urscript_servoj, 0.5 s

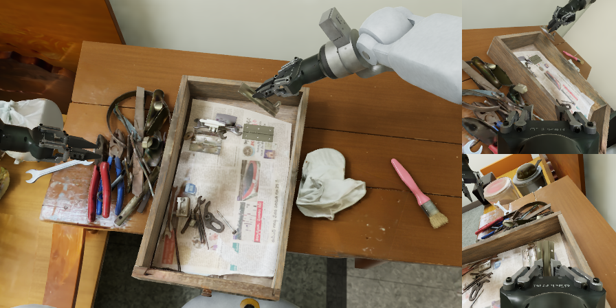R joints -140 -80 60 67 114 -5 -49, 549 57 154, -7 73 -68, 92 -21 -33, 14. L joints 103 14 -22 -78 -87 4 74, 372 377 159, 14 -84 -53, -69 -47 55, 40. Camera 89 61 951, 36 4 -93, 12 -99 0
servoj([-2.4400, -1.3914, 1.0481, 1.1724, 1.9821, -0.0866, -0.8633]) # right
rq_move(219) # right
servoj([1.8031, 0.2393, -0.3785, -1.3601, -1.5236, 0.0721, 1.2970]) # left
rq_move(155) # left

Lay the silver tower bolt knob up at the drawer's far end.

servoj([-2.4072, -1.4568, 1.0740, 1.1830, 1.7924, -0.1329, -0.7551]) # right
rq_move(255) # right
servoj([1.6797, 0.2700, -0.2380, -1.2757, -1.4046, -0.0355, 1.3220]) # left
rq_move(157) # left
